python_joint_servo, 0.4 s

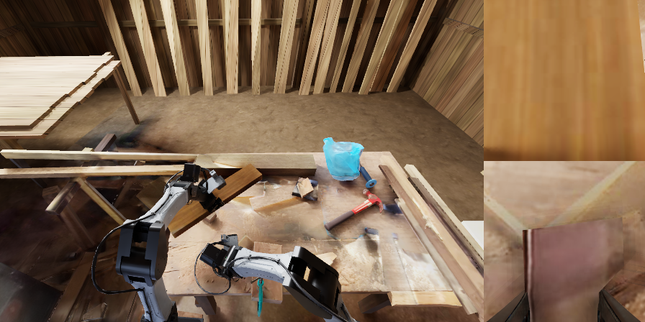R joints 67 121 81 -39 23 54, 229 90 22, 43 2 -90, 17 -98 6, 43. L joints -4 105 80 -34 25 39, 446 178 144, 44 -45 -78, -76 -65 -5, 85. Camera -81 28 899, 70 5 -71, 6 -100 -1
right.servo_j([1.171, 2.112, 1.420, -0.672, 0.399, 0.940])
right.gripper.move(0.043)
left.servo_j([-0.065, 1.831, 1.394, -0.593, 0.436, 0.689])
left.gripper.move(0.085)

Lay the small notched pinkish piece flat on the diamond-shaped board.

right.servo_j([1.022, 1.975, 1.541, -0.795, 0.350, 0.788])
right.gripper.move(0.036)
left.gripper.move(0.043)
